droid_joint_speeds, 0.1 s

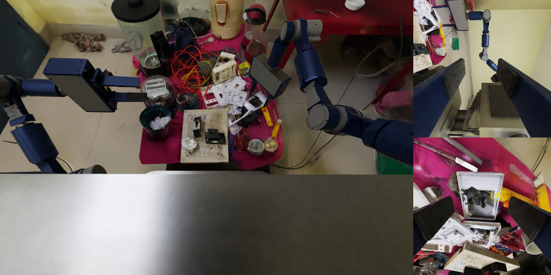R joints -44 101 101 -47 -16 93 56, 604 -227 77, -1 0 -100, -83 -56 1, 84. L joints -105 -95 71 -113 -92 111 -37, 416 177 358, -1 -100 -3, -1 -3 100, 50. Torso joints 112. Base. Head 0 66. Camera 120 0 723, 41 1 -91, 0 -100 0

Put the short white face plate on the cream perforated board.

[0.01, 0.00, 0.01, 0.10, 0.00, -0.08, 0.01, 0.03, 0.00, 0.00, 0.00, 0.00, 0.00, 0.00, 0.00, 0.42, 0.000, 0.000, 0.000, 0.00, 0.00, 0.00]
